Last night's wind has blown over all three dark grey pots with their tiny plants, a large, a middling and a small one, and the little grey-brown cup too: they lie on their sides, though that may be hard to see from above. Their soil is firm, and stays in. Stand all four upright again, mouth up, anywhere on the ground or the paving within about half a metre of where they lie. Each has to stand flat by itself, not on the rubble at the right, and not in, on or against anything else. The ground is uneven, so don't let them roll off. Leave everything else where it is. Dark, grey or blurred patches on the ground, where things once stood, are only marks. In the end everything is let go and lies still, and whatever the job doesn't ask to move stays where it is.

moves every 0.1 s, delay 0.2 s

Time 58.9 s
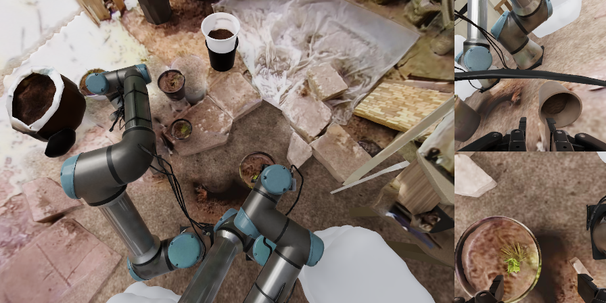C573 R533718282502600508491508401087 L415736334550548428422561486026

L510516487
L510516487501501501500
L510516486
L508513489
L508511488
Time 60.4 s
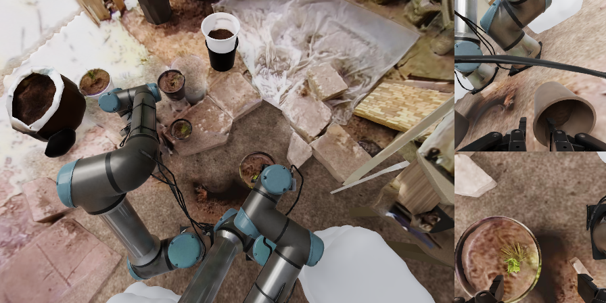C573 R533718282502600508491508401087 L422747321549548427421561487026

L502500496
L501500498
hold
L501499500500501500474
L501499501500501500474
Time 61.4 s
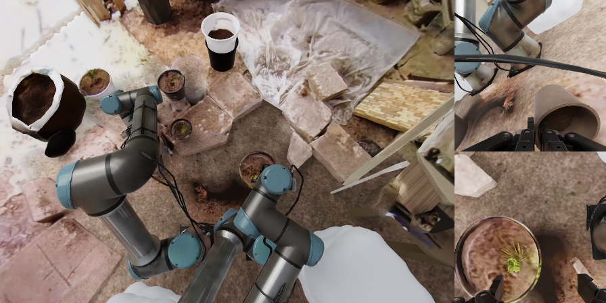C573 R533718282502600508491508401087 L422747319548548427421561488008

L500500500500500500492
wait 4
L500495500503500501492
L500490500505500503492
L500485500513500506492
L499482501519500509492
L499482501524500512492
L499482502527500514492
L499483502529500515492
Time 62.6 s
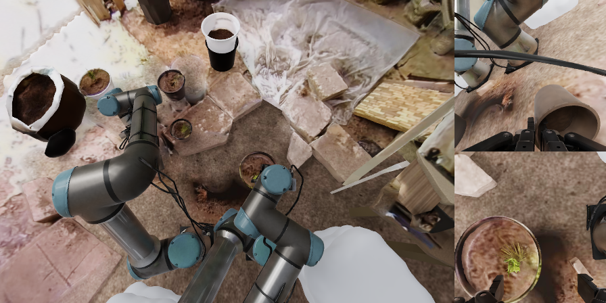C573 R533718282502600508491508401087 L422744320546557432419558494008

L499484502530500515492
L499487502528500514492
L499489502526500513492
L499492502520500509492
L499495501514500506492
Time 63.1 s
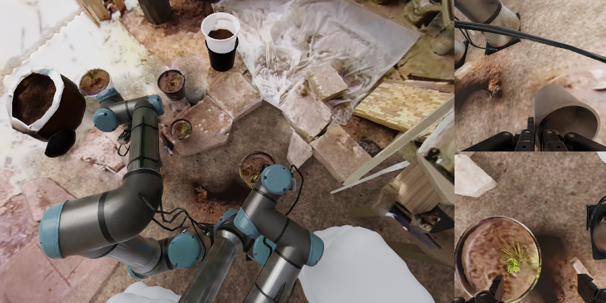C573 R533718282502600508491508401087 L422739320536580452411546509008

L500497501508500504492
L500498500504500502492
hold
hold
hold
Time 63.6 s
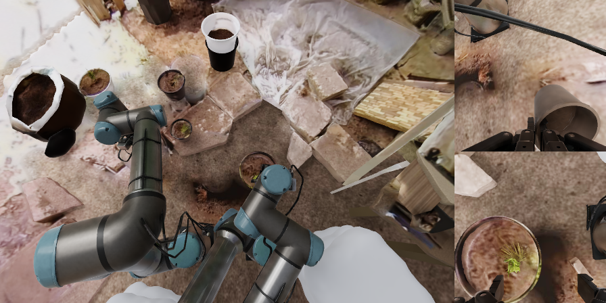C573 R533718282502600508491508401087 L422737321531588464409538515008

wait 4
L499499507507500503492
L499498513513500506492
L499498514515500507492
L498498518519500509492
L498499521522500511492
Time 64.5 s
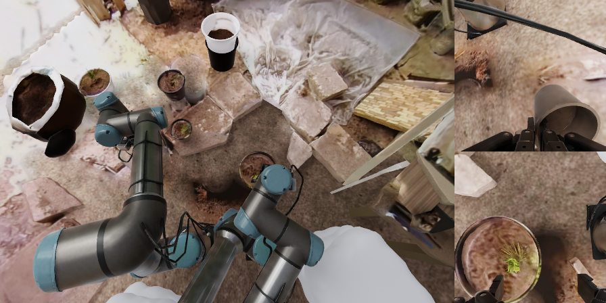C573 R533718282502600508491508401087 L422737322529590468408535517008

L498500518519500510492
L499502520521500510492
L499504521522500511492
L499505517519500509492
L499507518520500510492
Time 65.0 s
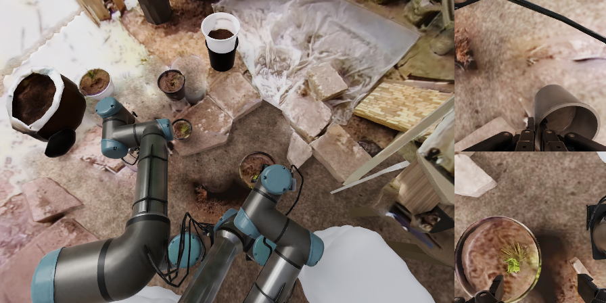C573 R533718282502600508491508401087 L421737327519597488405522523008

L498508519521500510492
L499508517519500509492
L498510518520500509492
L499512517520500510492
L499512516519500509492
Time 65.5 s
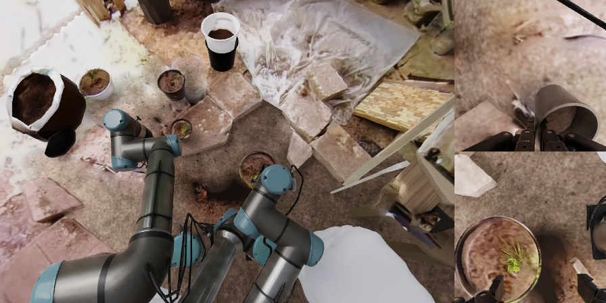C573 R533718282502600508491508401087 L421739333509599509404507526008

L499514513518500509492
L499516510517500508492
L499516507513500506492
L499516504509500504492
L500513502505500502492
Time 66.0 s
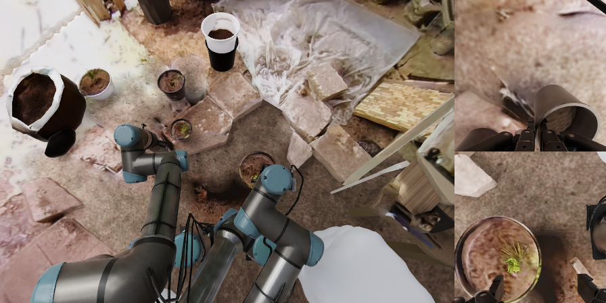C573 R533718282502600508491508401087 L421743337500596528404493526008

L500510501
L500506500
L500504500
L500502500500500500519
L500501500500500500519
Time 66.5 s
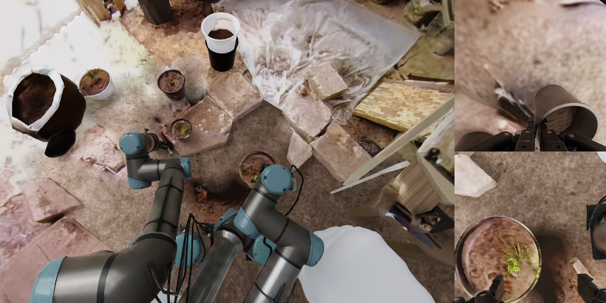C573 R533718282502600508491508401087 L421747338498594534404489525008

L500501500500500500519
L500500500500500500519
L500500500500500500509
hold
hold
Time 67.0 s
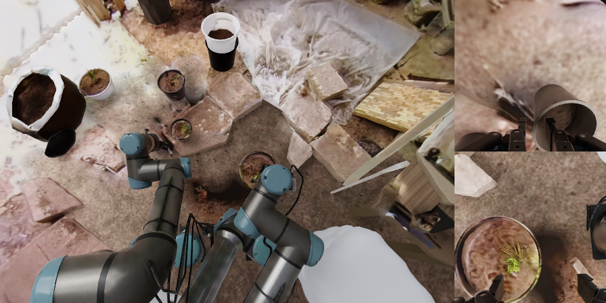C573 R533718282502600508491508401087 L421747338498594534404489525027

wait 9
L501494500
L502488500
L502482500
L503479500
L502477500
L502476500
L501476500
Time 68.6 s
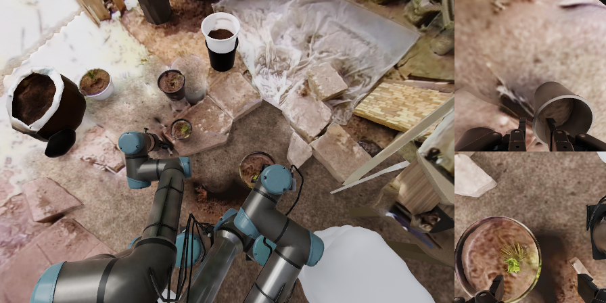C573 R533718282502600508491508401087 L421743338498594534404489525027

L501475500
L501475500
L501475500
L501476500
L500476500500500500540
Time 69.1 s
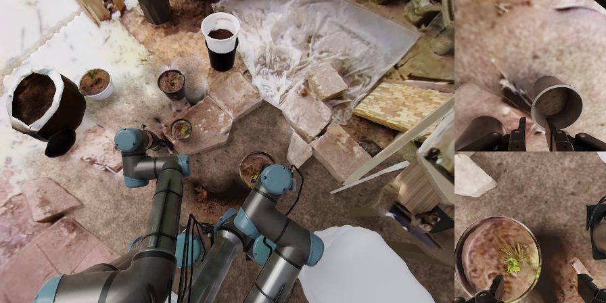C573 R533718282502600508491508401087 L422736338498594534404489525027

L500476500500500500540
L500476500500500500540
L500476500500500500540
L500480500500500500540
L500485500500500500530
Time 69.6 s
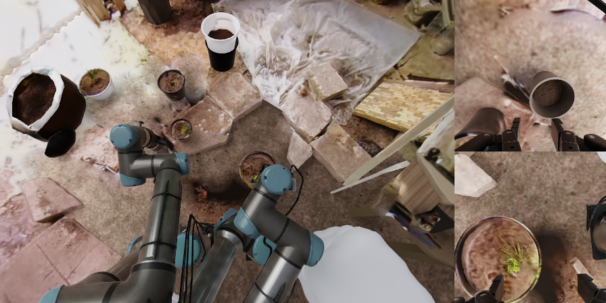C573 R533718282502600508491508401087 L422729338498594533404489525049

L500490500500500500521
L500495500500500500521
L500497500500500500508
hold
hold
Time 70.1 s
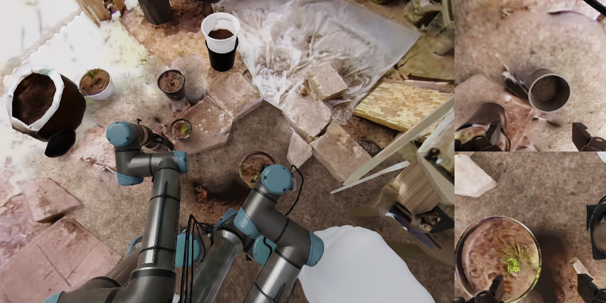C573 R533718282502600508491508401087 L422725338498594533404489525087

hold
hold
hold
hold
hold
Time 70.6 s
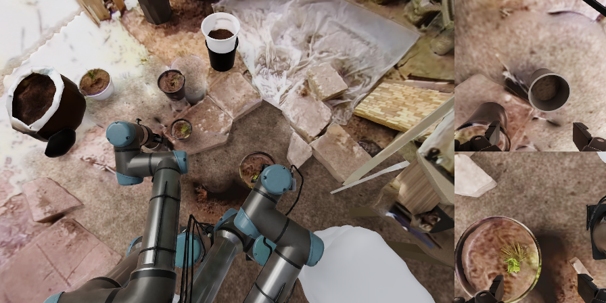C573 R533718282502600508491508401087 L422724338498594533404489525087

hold
hold
hold
hold
hold
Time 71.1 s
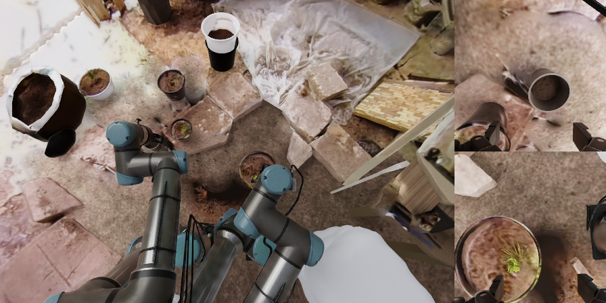C573 R533718282502600508491508401087 L422724338498594533404489525087

hold
hold
hold
hold
hold
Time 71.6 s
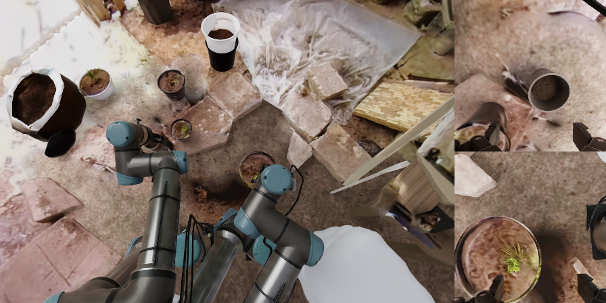C573 R533718282502600508491508401087 L422724338498594533404489525087

done
